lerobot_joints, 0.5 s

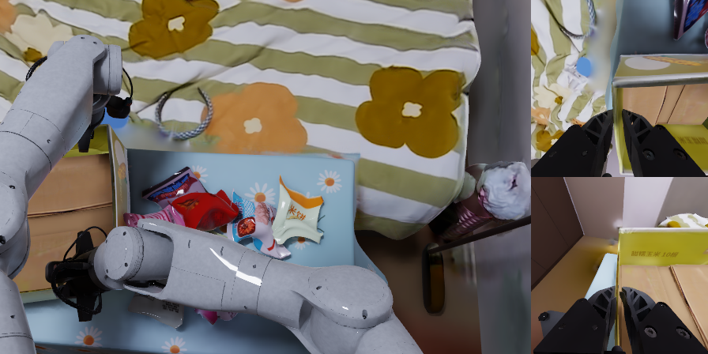R joints -42 -104 2 -62 31 27 25, 243 368 115, -14 75 -65, 98 19 0, 8. L joints 8 -61 21 -40 -1 26 -72, 541 386 124, -2 36 -93, -98 -17 -5, 9. Camera 144 -7 1037, 34 2 -94, 7 -100 0
{"right_j1.pos": -42.3, "right_j2.pos": -104.1, "right_j3.pos": 2.2, "right_j4.pos": -62.3, "right_j5.pos": 31.1, "right_j6.pos": 27.4, "right_j7.pos": 25.5, "right_grip.pos": 10, "left_j1.pos": 8.3, "left_j2.pos": -61.1, "left_j3.pos": 20.7, "left_j4.pos": -39.7, "left_j5.pos": -0.6, "left_j6.pos": 25.6, "left_j7.pos": -71.5, "left_grip.pos": 11}

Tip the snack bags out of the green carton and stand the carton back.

{"right_j1.pos": -43.6, "right_j2.pos": -100.5, "right_j3.pos": 3.9, "right_j4.pos": -67.2, "right_j5.pos": 31.8, "right_j6.pos": 29.5, "right_j7.pos": 22.2, "right_grip.pos": 0, "left_j1.pos": 8.7, "left_j2.pos": -65.8, "left_j3.pos": 20.8, "left_j4.pos": -37.6, "left_j5.pos": -0.2, "left_j6.pos": 24.9, "left_j7.pos": -72.0, "left_grip.pos": 0}
